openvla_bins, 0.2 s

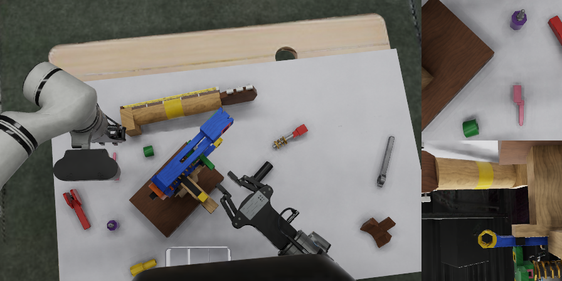R 29 74 799, -71 -67 19, -70 70 -15, 22. L -202 -1 932, 0 19 98, -100 0 0, 19. Camera 1018, 0 -19 -98

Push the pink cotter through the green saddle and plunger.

128 128 128 128 128 128 86 128 128 128 128 128 128 75
